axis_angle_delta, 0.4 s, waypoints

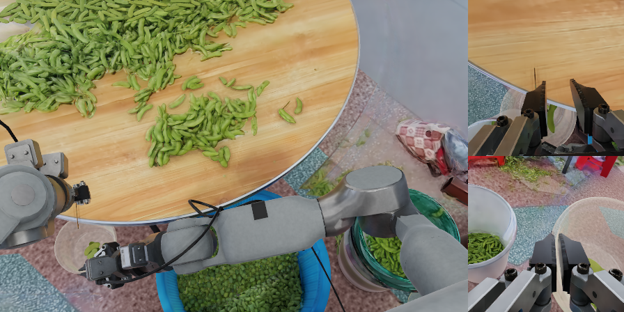R 387 337 -63, 24 78 -57, 96 -10 26, 7. L 493 283 69, 36 -2 -93, -5 -100 0, 22. Camera 111 80 830, 44 -15 -89, -31 -95 0

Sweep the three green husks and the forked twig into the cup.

right position: 0.7 1.0 0.0; rotation: -0.12 -0.11 0.99 2.7; gripper: 0.0
left position: 3.2 -0.2 -4.0; rotation: 0.02 0.26 -0.96 7.3
